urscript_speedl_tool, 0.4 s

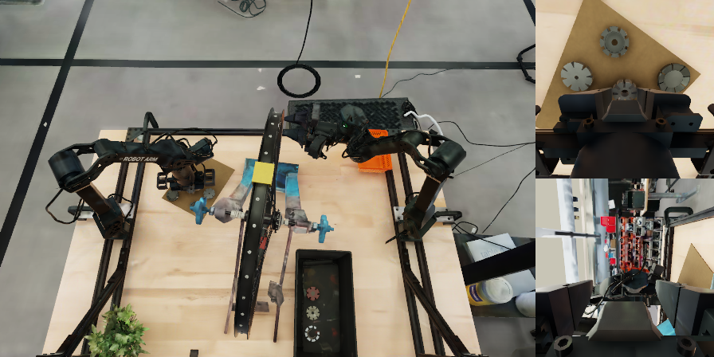R 62 819 552, -99 -1 15, -1 100 0, 66. L -251 1018 435, 0 100 1, -100 0 -7, 31. Camera 1033, 1 91 42, 100 -1 0

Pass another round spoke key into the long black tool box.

speedl(in_tool([0.000, 0.000, 0.000, 0.00, 0.00, 0.00]), a=5) # right
rq_move(44) # right
speedl(in_tool([-0.010, -0.012, -0.083, 0.12, -0.09, 0.10]), a=5) # left
rq_move(255) # left
